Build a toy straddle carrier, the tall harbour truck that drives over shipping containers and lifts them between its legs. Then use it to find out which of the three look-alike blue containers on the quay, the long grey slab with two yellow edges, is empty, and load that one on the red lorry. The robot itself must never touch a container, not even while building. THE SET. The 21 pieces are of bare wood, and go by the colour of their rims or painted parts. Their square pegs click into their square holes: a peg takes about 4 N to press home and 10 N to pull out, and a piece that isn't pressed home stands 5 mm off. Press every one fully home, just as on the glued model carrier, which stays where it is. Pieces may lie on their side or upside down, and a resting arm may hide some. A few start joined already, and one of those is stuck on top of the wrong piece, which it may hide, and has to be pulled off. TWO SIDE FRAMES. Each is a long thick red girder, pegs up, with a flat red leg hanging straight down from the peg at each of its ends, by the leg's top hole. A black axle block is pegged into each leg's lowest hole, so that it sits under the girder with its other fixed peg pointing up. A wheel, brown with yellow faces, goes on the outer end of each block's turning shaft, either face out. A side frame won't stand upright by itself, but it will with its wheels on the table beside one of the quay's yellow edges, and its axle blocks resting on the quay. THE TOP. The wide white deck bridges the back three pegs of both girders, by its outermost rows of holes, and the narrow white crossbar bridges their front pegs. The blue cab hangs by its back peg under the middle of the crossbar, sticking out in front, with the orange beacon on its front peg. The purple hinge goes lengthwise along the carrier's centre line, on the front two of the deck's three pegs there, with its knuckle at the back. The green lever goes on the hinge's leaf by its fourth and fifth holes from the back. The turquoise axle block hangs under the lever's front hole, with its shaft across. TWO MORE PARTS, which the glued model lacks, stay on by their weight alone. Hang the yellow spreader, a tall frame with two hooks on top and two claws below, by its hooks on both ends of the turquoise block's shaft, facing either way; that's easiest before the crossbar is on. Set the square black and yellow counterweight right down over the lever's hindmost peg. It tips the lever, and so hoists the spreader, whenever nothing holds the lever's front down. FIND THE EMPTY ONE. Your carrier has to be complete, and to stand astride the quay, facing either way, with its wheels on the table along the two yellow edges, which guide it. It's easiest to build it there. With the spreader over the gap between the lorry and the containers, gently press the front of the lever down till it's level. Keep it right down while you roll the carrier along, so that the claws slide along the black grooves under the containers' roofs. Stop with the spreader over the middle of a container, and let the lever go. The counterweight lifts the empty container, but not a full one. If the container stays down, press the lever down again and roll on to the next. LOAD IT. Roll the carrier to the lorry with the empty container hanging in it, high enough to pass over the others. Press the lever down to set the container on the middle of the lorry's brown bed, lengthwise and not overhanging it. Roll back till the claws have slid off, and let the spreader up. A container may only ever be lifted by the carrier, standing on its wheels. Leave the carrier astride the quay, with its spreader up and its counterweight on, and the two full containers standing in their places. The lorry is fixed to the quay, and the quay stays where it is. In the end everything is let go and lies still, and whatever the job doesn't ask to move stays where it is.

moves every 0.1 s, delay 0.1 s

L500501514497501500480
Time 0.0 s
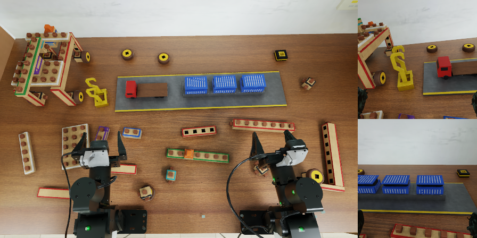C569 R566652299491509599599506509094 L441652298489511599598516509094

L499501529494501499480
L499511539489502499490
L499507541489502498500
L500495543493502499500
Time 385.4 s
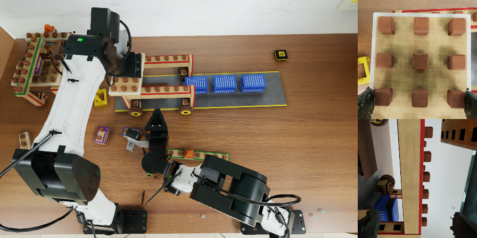C569 R481663319497502600501400502065 L460643350502590543600498498077

L515496517505494500490
L505502507505495501490
L498505502503496502490
L497506498499497502490
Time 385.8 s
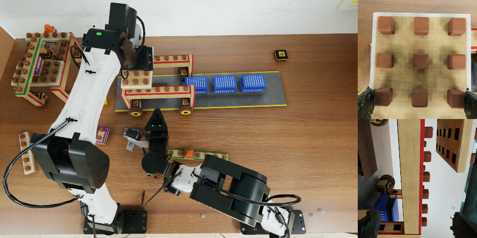C569 R481663319497502600501400502065 L464648354501590543600498502077

L498495501
L499492502503499501490
L499492502503499501490
L499493501
L499493501
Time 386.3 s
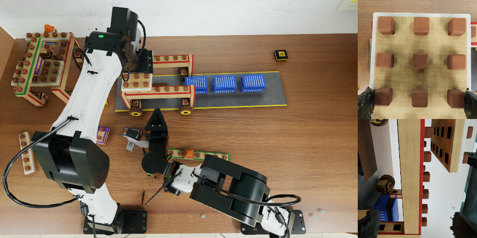C569 R481663319497502600501400502065 L464648353501590543600498503077

L499492501
L499492501
L499492501
L500492501
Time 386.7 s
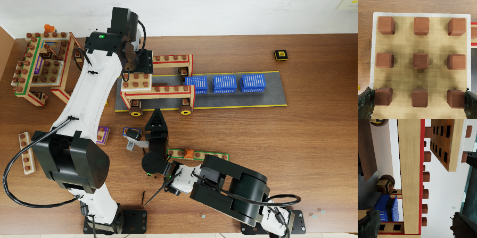C569 R481663319497502600501400502065 L463648354500590543600499503077

L500493500
L501493500
L501493500
L500493500
L500493500
L500494500
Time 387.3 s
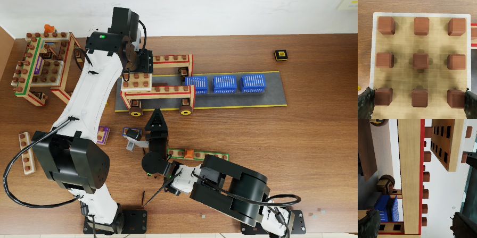C569 R481663319497502600501400502065 L464648354499590544600499503077

L500495500
L500497500
hold
hold
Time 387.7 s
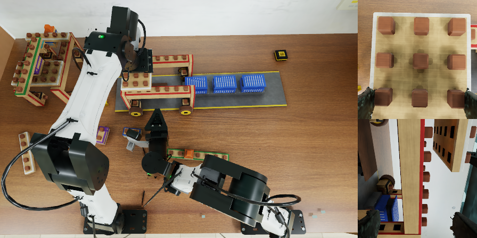C569 R481663319497502600501400502065 L464647354499590545600499503077

hold
L500500502
L500501504
L500502504
L500502504
L500504503
L500503503
L500504503
L500504503
L500504502
L500504502
L500504502
L500504502
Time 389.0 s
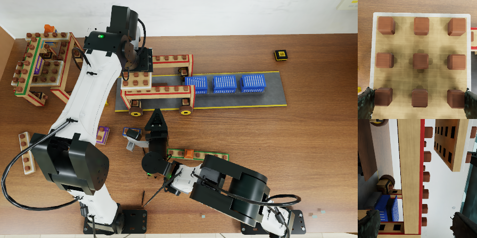C569 R481663319497502600502400502065 L464646354500589545600499503077

L500504502
L500505501
L500505501
L500506500
L500505500
L500505500
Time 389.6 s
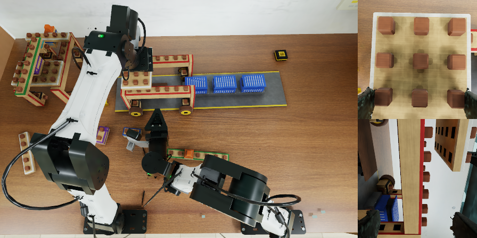C569 R481663319497502600502400502065 L464646354500589546600499503077

L500503500
hold
hold
hold
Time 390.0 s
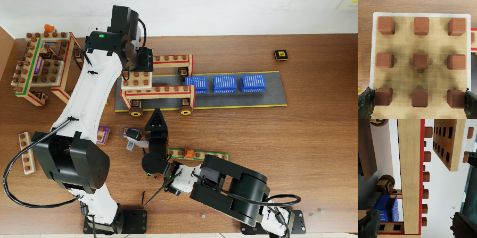C569 R481663319497502600502400502065 L464647355499589545600499503077

hold
L500502499499499500490
L499503499
L499504499
L499504499498499501490
L499505499
L499506499
L499504499
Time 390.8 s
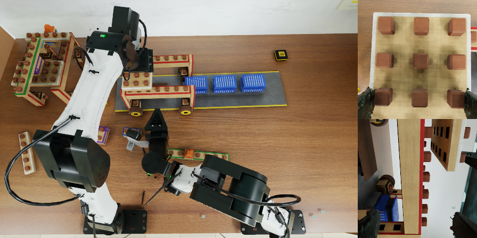C569 R481663319497502600502400502065 L464648355499590544600499504077

L499504499498499501490
L499505499
L499506499
L499504499
